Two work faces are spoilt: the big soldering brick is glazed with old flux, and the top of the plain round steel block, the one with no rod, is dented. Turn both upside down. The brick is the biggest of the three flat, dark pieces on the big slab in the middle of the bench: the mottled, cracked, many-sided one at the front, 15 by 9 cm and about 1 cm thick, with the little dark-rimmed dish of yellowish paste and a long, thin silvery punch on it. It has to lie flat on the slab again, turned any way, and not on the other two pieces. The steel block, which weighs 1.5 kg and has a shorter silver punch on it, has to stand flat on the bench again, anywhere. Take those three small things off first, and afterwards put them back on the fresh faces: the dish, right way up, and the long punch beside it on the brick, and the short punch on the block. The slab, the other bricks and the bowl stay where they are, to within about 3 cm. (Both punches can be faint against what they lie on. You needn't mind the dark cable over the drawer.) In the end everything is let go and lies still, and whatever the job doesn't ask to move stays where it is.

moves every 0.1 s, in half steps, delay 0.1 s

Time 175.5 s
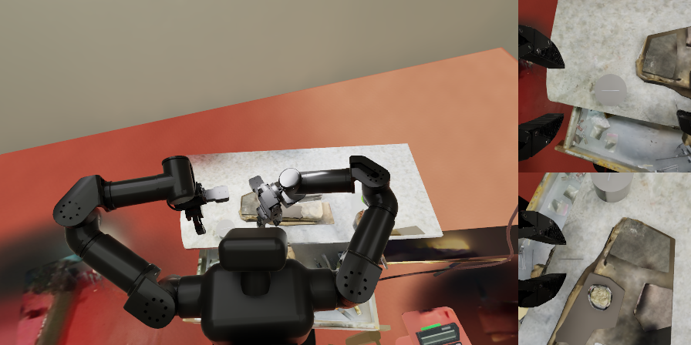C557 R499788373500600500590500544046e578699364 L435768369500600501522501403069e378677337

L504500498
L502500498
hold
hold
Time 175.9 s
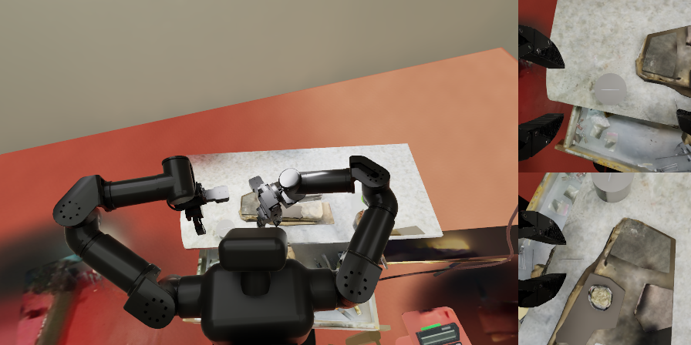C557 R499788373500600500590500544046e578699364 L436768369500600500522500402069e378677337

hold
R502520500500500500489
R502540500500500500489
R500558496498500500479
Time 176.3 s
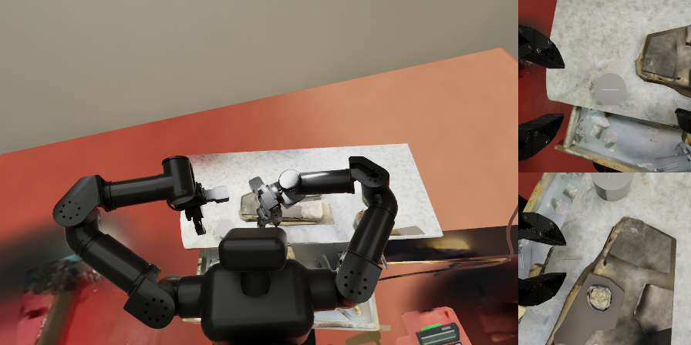C557 R499790373500600501590500544040e577700364 L436768369500600500522500402069e378677337

R500566498500500500484
R502554498500502498488
R501538496498502498495
R498520500
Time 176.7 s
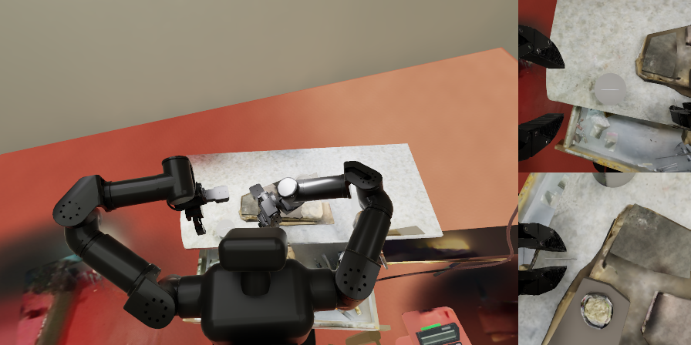C557 R499801372500600501590499544022e576705365 L436768369500600500522500402069e378677337

R500510502
R500504502500500500479
R500504502500500500479
R502504504500502500487
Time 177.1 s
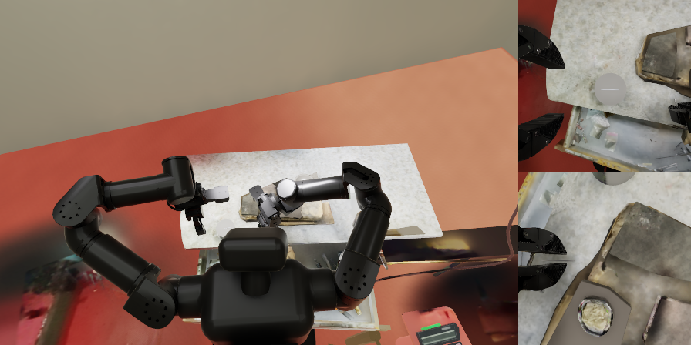C557 R499803372500600500590500545008e575707365 L436768369500600500522500402069e378677337

R502504504
R502504502
R502502502
R502502502
R502504502
R502504502
R502502502
R502480502
R502456502
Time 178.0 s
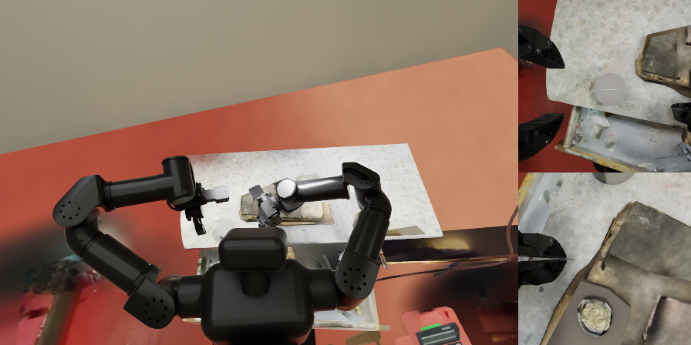C557 R500803372501600500590499544002e576705365 L436768369500600500522500402069e378677337

R505424511500490502499
R513404521502480502499
R527428537504466501499
R536460546502452502499
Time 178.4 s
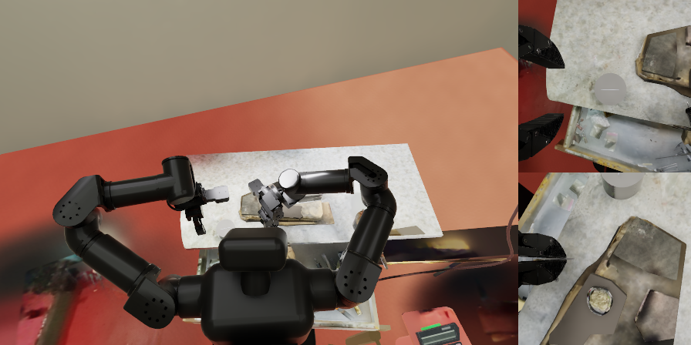C557 R502788374500600500581500558002e577699365 L436768369500600500522500402069e378677337

R544484549500446500500
R545490551502442500500
R544492549500440502500
R542494543498442502500
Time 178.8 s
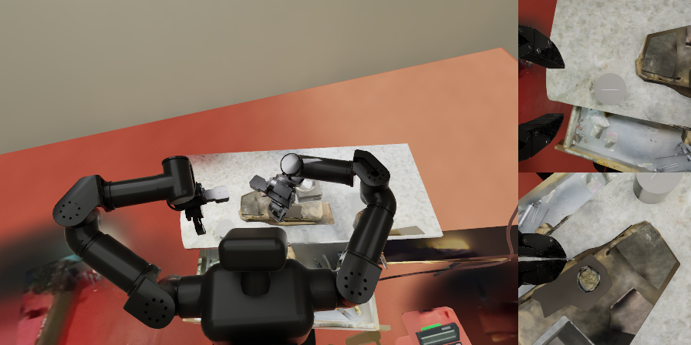C557 R513787384501600501549499587002e576698365 L436768369500600500522500402069e378677337

R535496538498446502500
R534494534498446502500
R538502531500448500500e538440481
R542508533500448500500e536430479
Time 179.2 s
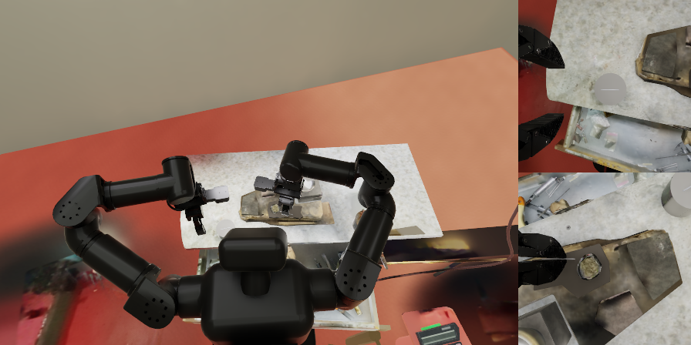C557 R517788389499600500526500596002e578699364 L436768369500600500522500402069e378677337

R536518518500460498500e524448485
R529526502499478494500e511476493
R516518496500496496499
R502504500
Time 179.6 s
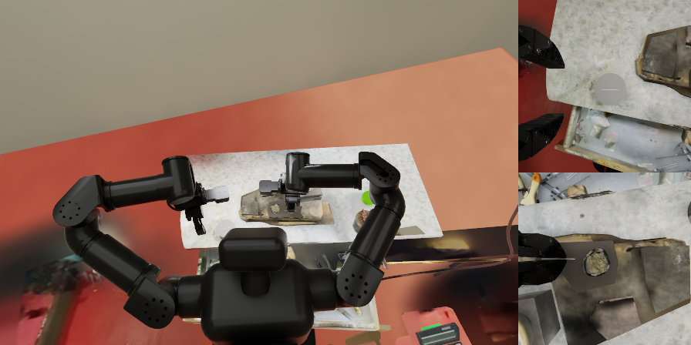C557 R522792393500600501506499600002e581693362 L436768369500600500522500402069e378677337

hold
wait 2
R502498500498500500515
R502498500500500500515
R502494504502500500512
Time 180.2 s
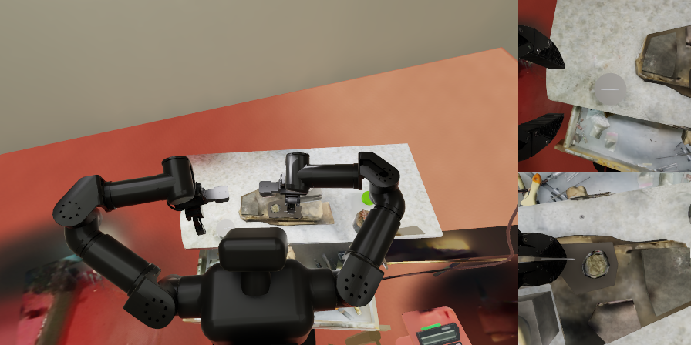C557 R522792392500600500506500600007e581692362 L436768369500600500522500402069e378677337

R500494500500500500505
R498472498e496466497
R500452498e497450494
R500428504502498500517
